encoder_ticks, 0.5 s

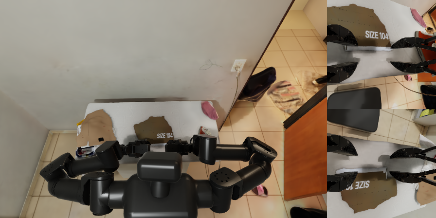R joints -58 -59 69 -157 -39 70 13, 301 -42 74, 30 51 -81, 93 4 36, 39. L joints -30 66 -48 -162 15 70 -31, 300 87 75, 32 -49 -81, -93 -2 -36, 39. Camera -107 -21 1178, 53 1 -85, 0 -100 -1
1391,1373,2837,263,1605,2845,2191,39,1706,2796,1504,206,2214,2845,1692,39

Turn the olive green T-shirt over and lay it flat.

1320,1345,2741,298,1471,2846,2280,47,1672,2795,1656,221,2332,2877,1572,47
